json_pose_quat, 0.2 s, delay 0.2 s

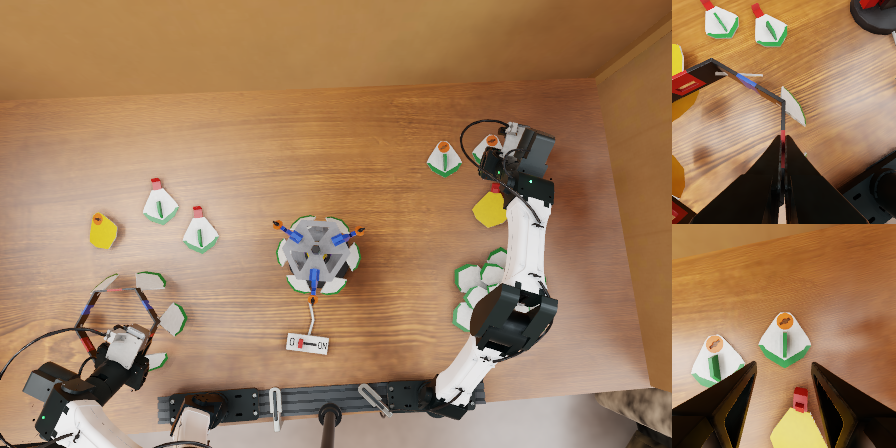R 537 -428 75, 48 -12 -87, -23 -97 0, 56. L 162 370 110, 49 -28 -83, -48 -88 2, 4. Camera 271 -28 1115, 12 -2 -99, -4 -100 1
{"right": {"position": [0.537, -0.428, 0.075], "rotation": [0.031, 0.960, -0.113, 0.255], "gripper": 0.056}, "left": {"position": [0.162, 0.370, 0.110], "rotation": [0.079, 0.927, -0.233, 0.282], "gripper": 0.004}}

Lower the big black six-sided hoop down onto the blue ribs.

{"left": {"position": [0.174, 0.333, 0.197], "rotation": [0.074, 0.927, -0.237, 0.283], "gripper": 0.000}}
